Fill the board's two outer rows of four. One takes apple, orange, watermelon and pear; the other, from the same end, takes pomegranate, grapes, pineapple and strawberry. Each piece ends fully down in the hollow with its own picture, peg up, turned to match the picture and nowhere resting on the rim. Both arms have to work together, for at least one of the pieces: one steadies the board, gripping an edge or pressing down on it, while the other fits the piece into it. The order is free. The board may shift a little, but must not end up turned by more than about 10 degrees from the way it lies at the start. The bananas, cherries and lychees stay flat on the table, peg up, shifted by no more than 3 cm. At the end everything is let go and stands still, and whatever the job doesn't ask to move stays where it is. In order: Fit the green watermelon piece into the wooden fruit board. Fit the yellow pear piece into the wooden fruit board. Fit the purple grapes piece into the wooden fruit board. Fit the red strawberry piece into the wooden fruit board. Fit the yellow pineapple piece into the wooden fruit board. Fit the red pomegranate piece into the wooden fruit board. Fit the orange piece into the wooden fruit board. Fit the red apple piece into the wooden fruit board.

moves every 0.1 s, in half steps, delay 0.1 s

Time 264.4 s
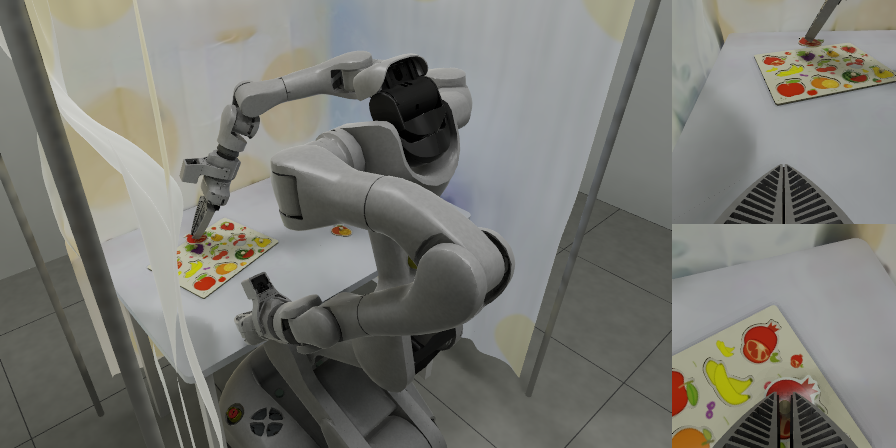C534 R400707542460589479454500589010e513619572 L446710465451561563578499562000e532599367 E500533

R459514441497480500500
R471510461499486501500
R474508469500488503500
R474510472500488500500
R475510471500490500500
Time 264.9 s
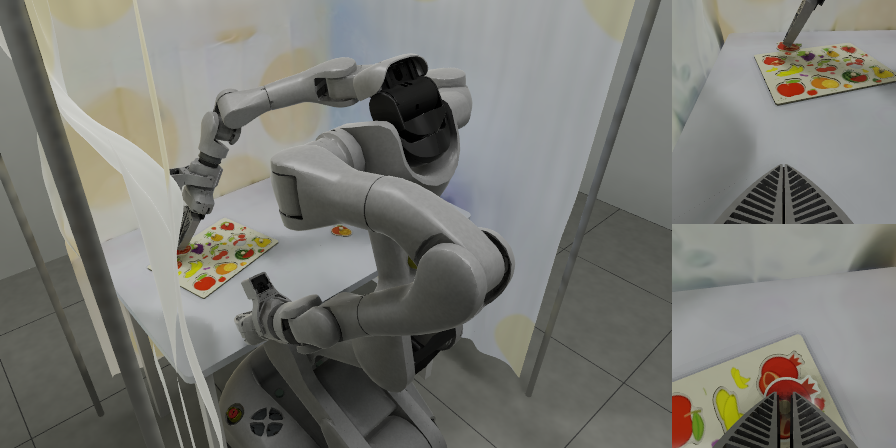C534 R393711533464589473443502582010e504620563 L446710465451561563578499562000e532599367 E500533

R477508475501490501500
R484512482499492501500
R488512486
R493514490500496500500
R494512489
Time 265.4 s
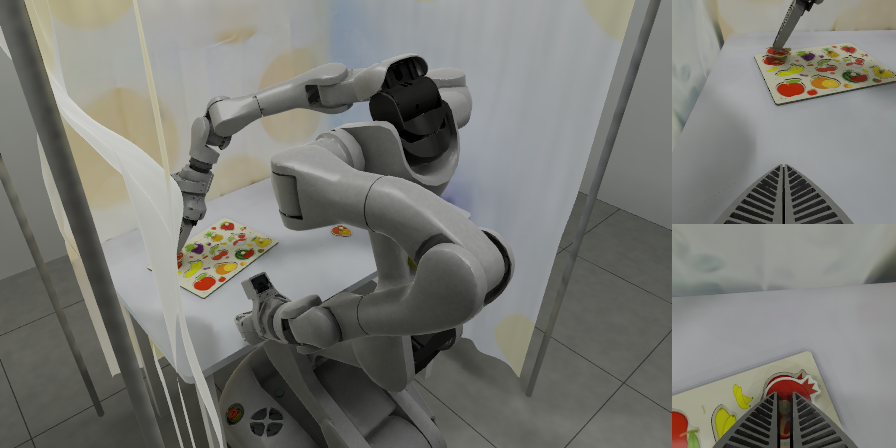C534 R390713529465589471439502579010e500621558 L446710465451561563578499562000e532599367 E500533

R494510489
R494510492501496501500
R496510493
R496508493
R499506496
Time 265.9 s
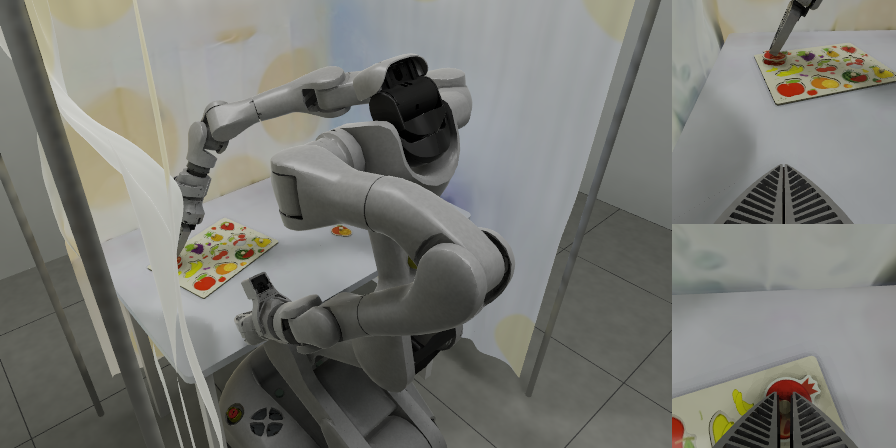C534 R389715528465589471437501578010e499622556 L446710465451561563578499562000e532599367 E500533

R499504496
hold
hold
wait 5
R501504501500498500500
R500508503
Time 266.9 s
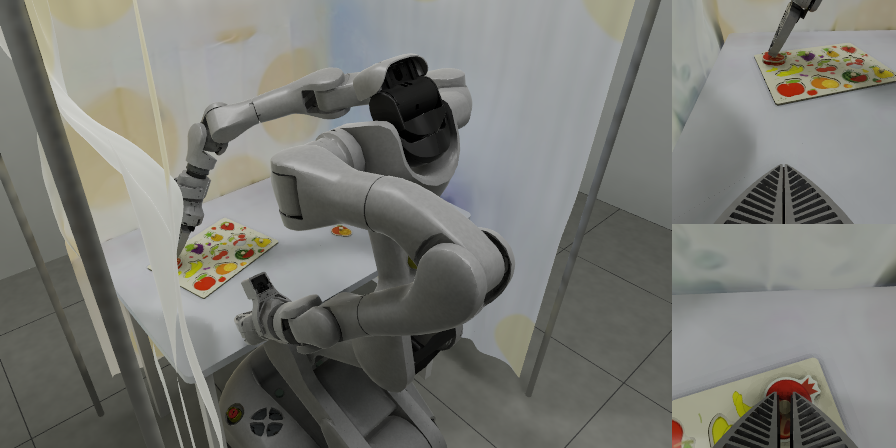C534 R389716527465589471436501577010e499623555 L446710465451561563578499562000e532599367 E500533

R499508501500498500500
R499506499
R499506499
R500506500
R501508499
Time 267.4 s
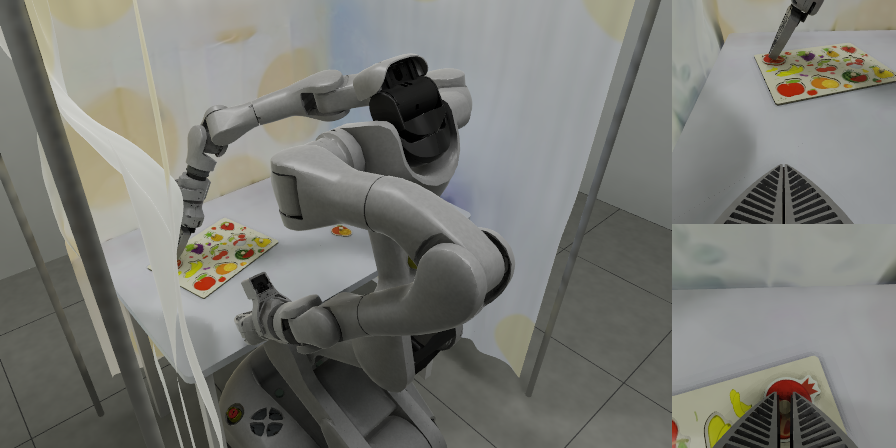C534 R388718527465589470436501577010e499624554 L446710465451561563578499562000e532599367 E500533

R500504500
hold
hold
hold
hold
R500500500500500500520
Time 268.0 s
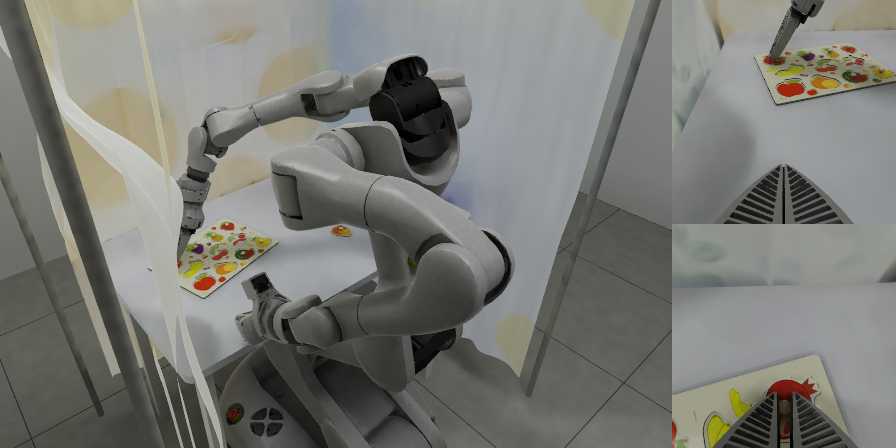C534 R388718527465589470436501577010e499624554 L446710465451561563578499562000e532599367 E500533

R500500500500500500520
R500496500500500500513
R500494500
R500482500
R500472503
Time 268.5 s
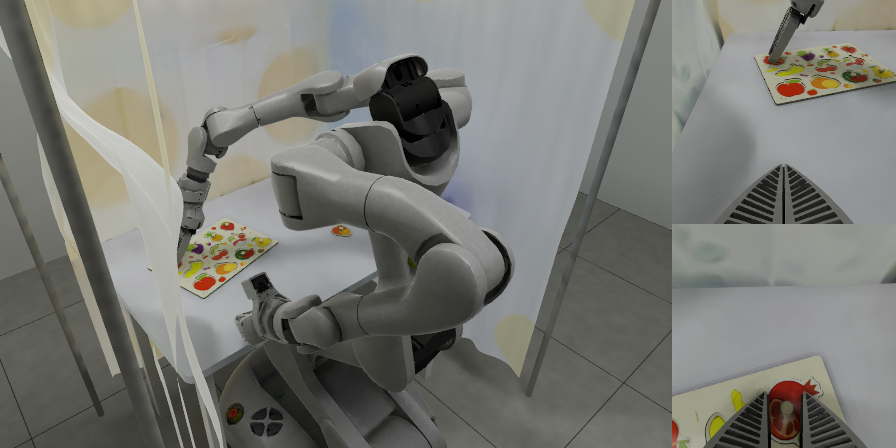C534 R389717527466589470435501576028e500623556 L446710465451561563578499562000e532599367 E500533

R519464512501500499500
R539462521503500497500
R551468530504502496500
R559476531506502494500
R563482533506502494500
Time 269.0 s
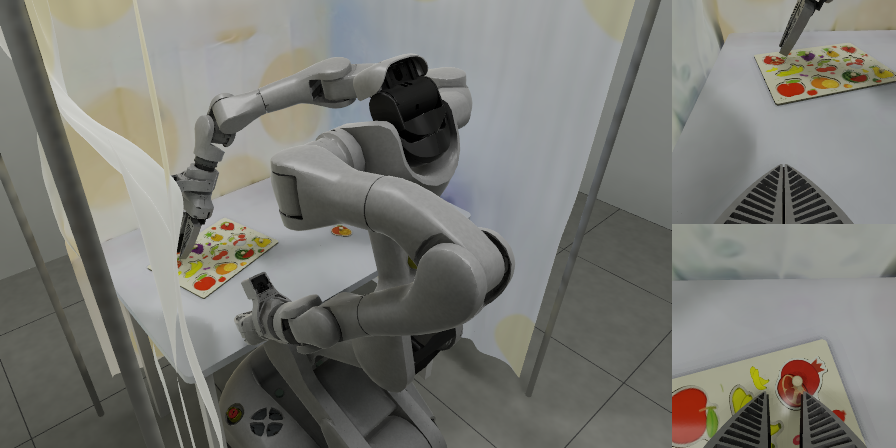C534 R399712530469591472435501576028e505618564 L446710465451561563578499562000e532599367 E500533

R561482531504502496500e540490545
R563484533504502496500e542494540
R567494534506502494500
R567494531506500494500
R563490530506500494500
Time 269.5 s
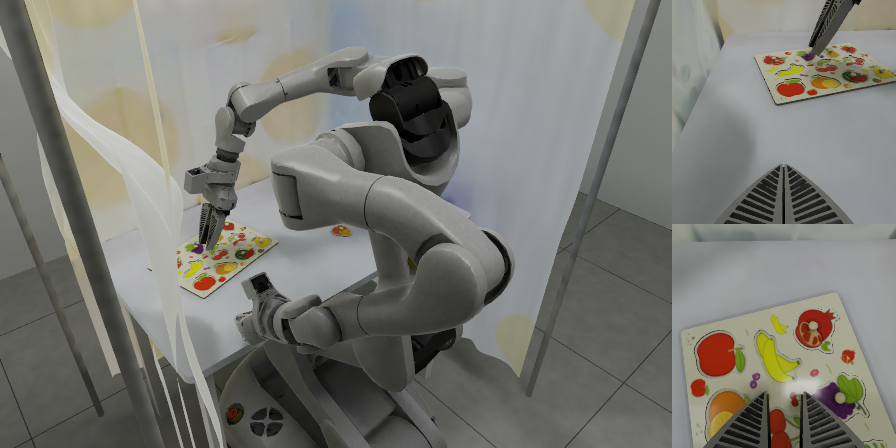C534 R417709537474594476434501575028e515614575 L446710465451561563578499562000e532599367 E500533

R564492531504502493500
R566492533504502493500
R566494533506502494500
R566494533506502494500
R567494531506500494500
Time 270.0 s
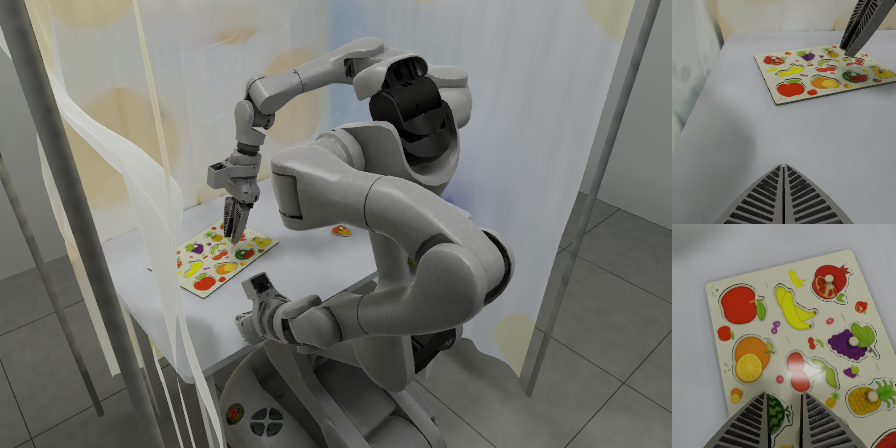C534 R432708542479595479435502576028e524611581 L446710465451561563578499562000e532599367 E500533

R566494533506500494500
R564496531506502494500
R564496531506502494500
R567496531506502494500
R567494531506502494500
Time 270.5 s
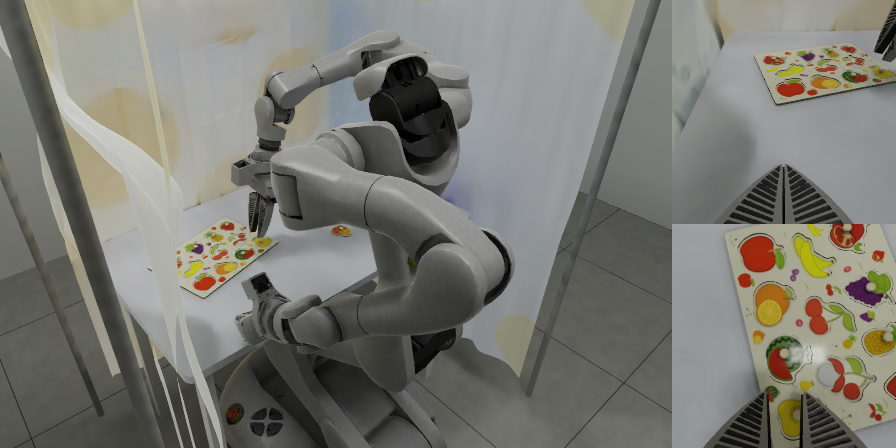C534 R450708549484597484434502575028e536607586 L446710465451561563578499562000e532599367 E500533

R566496530506500494500
R566496530506500494500
R564496531507502496500e543470511
R564496531507502496500e543466508
R556490532506500497500
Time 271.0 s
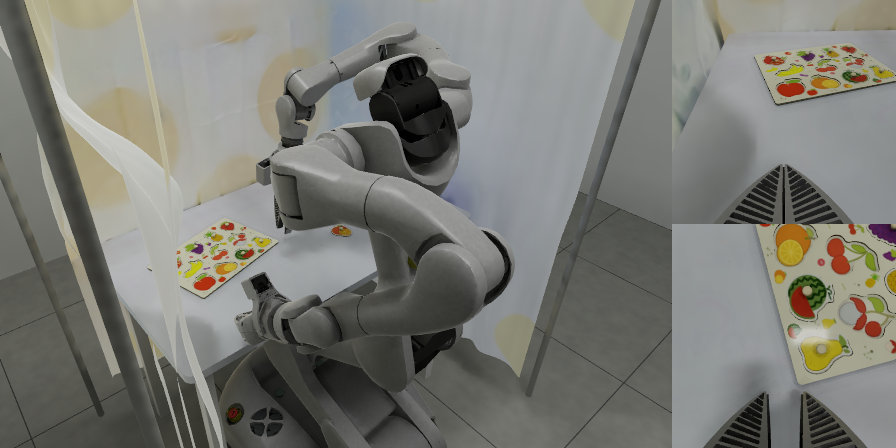C534 R466709555490599488434502575028e545604588 L446710465451561563578499562000e532599367 E500533

R557492530504500496500
R560494527506500494500
R561496529507500496500
R563498530507500496500
R563498530506502494500e547476498
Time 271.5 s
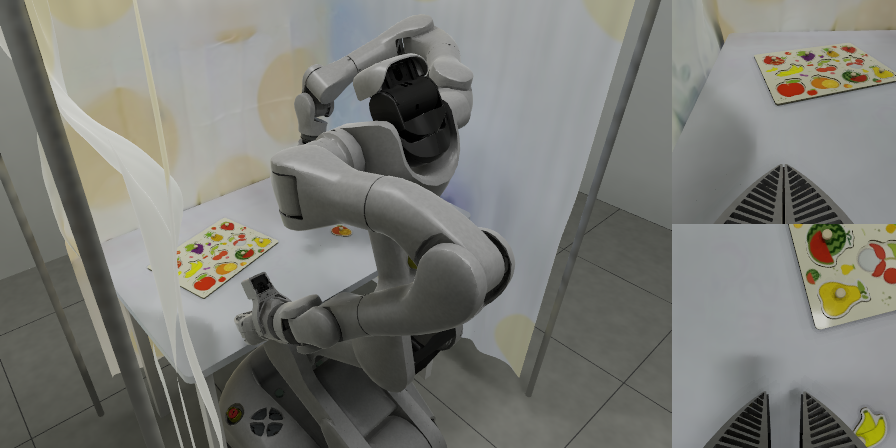C534 R482709561494600492434502575028e556600589 L446710465451561563578499562000e532599367 E500533

R563500530506502494500e545476496
R550494529506500497500
R531494516
R527496515503500500500
R533500518504500499500
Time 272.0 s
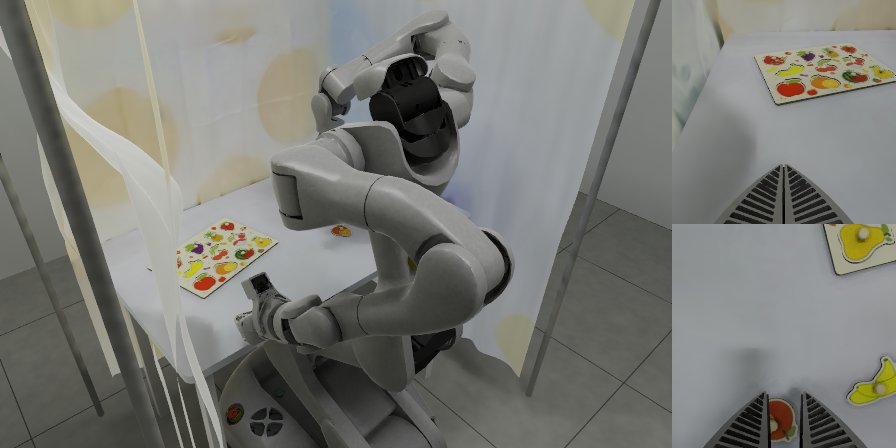C534 R496711567499600496434502575028e566596588 L446710465451561563578499562000e532599367 E500533

R530500515e521482495
R524500512503502497500e515478495
R507494513
R511500508
R511502508
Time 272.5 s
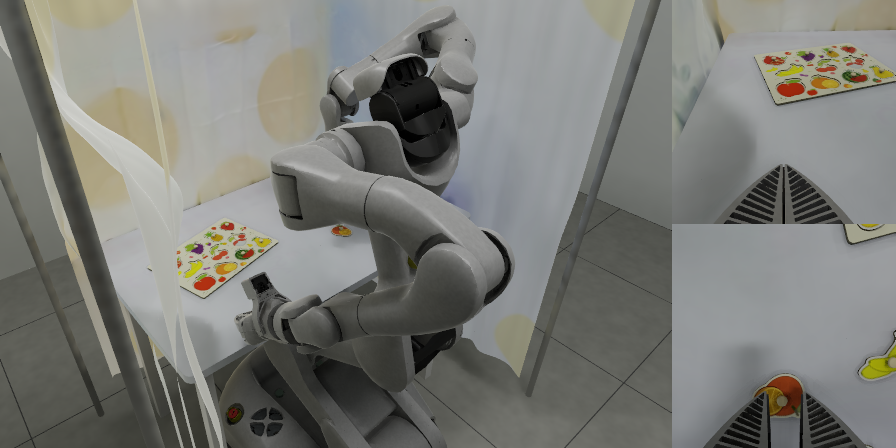C534 R501712569501600497434503575028e570594587 L446710465451561563578499562000e532599367 E500533

R507500507503500500500
R506500506e499482499
R509502506e500480497
R500498508
R500498506
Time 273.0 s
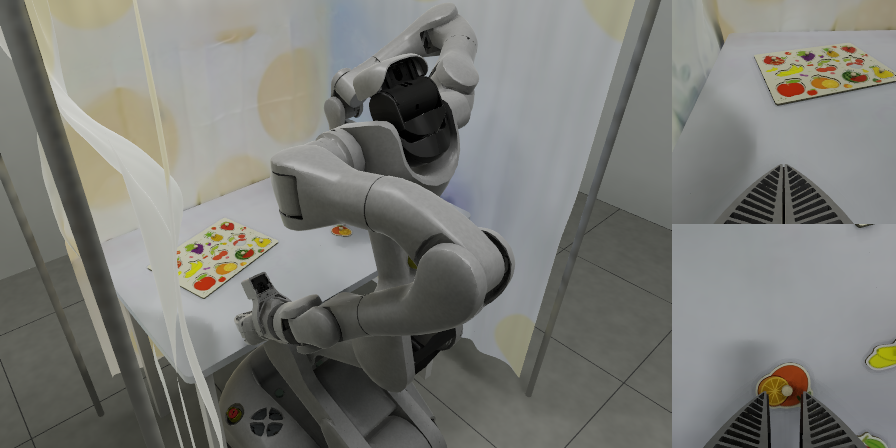C534 R504713570501600498434502575028e571593587 L446710465451561563578499562000e532599367 E500533

R499498504
R497496503
R499496501
hold
hold
